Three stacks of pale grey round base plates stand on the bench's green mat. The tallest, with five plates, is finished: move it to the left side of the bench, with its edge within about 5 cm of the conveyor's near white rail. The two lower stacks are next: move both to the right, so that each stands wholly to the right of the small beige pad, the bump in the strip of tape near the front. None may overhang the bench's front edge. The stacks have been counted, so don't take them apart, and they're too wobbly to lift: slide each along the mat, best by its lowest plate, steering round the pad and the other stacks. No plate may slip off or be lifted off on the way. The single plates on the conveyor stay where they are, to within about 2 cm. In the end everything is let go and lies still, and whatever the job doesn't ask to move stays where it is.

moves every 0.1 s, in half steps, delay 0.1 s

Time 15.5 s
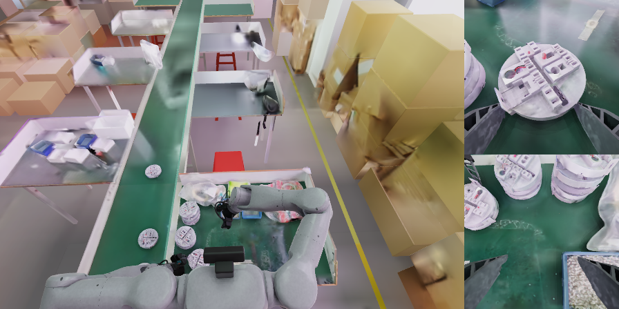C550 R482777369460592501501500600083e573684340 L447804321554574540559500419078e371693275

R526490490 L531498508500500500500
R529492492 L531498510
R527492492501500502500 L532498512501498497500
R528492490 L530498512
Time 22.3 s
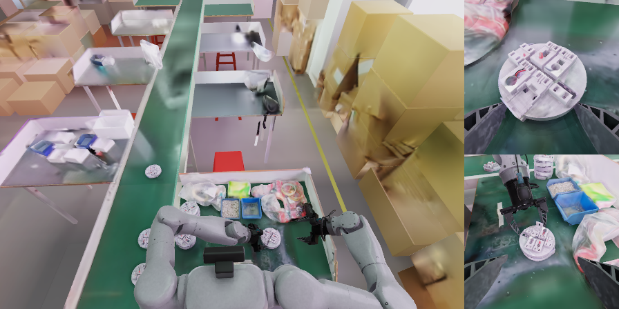C550 R574765350429568520527500596083e610696265 L540804352567573514520500402078e430715339

R506500498 L531498504
L533498503
L531498504
L530498502
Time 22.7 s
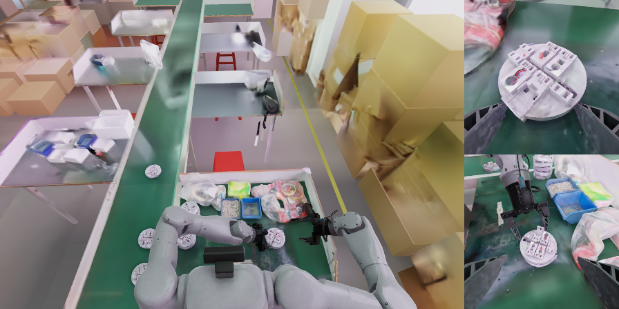C550 R575765350429567521528499596083e610697265 L546804352567573513519500402078e435716339

L531498504500502500500
L524498502
L516496503
L496498501
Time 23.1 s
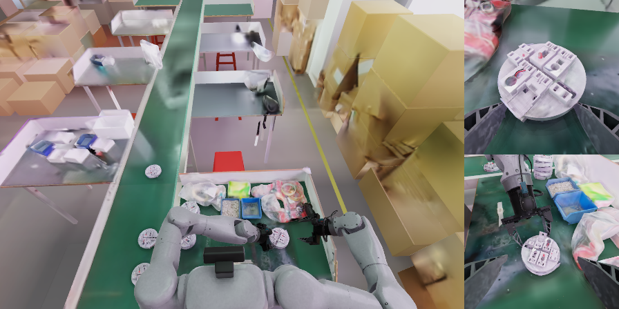C550 R575764350429567521527500596083e610697265 L550804352567573512518500402078e439717339

L483498500
L474496499
L470492500
L475492503
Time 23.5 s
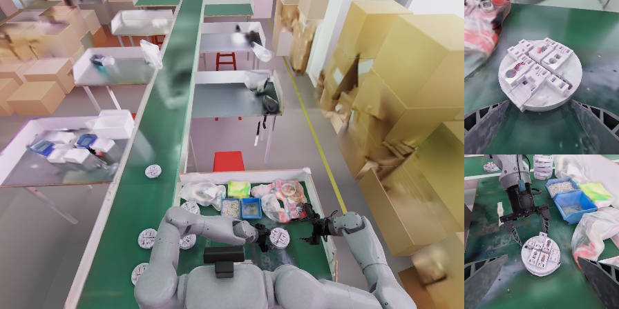C550 R575764350429567520527500596083e610696265 L548804351567573512518500402077e437717339

Re501490504 L478488504
Re501490504 L480484503
L480482503
L482484502
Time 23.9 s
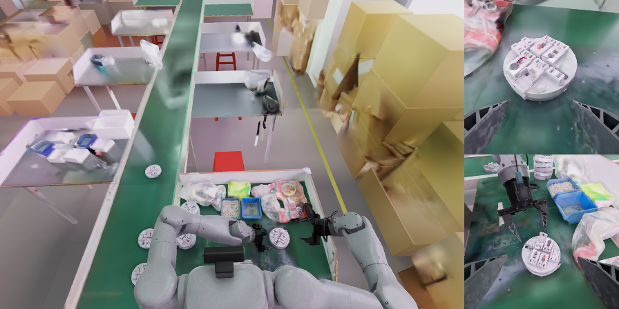C550 R575764350429567520527500596083e610695265 L544802350567573512518500402077e433715339

L484484504
L491488505
L494486506
L493484505
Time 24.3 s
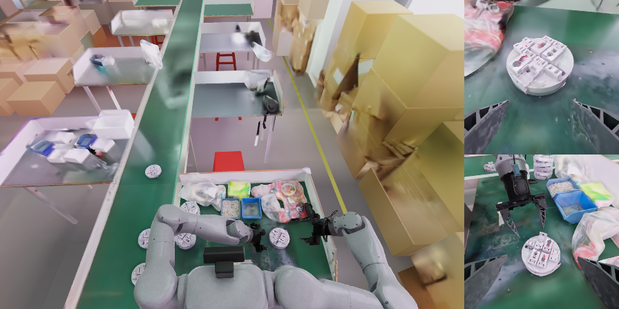C550 R575765350429567520527500596083e610695265 L541799349567573512518500402077e430713339

L492484507
L494486506
L494486506
L495486504
